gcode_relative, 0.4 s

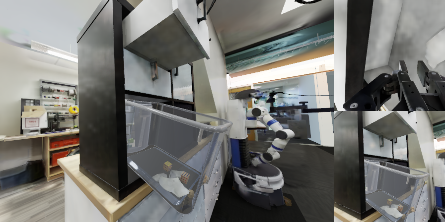R 713 33 657, 76 12 -63, -61 -18 -77, 23. Camera 442 428 243, 57 -82 4, -82 -57 -6

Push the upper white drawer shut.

G91 G1 X-0.1 Y-0.1 Z-0.1 A0.0 B0.1 C0.1 S22.2
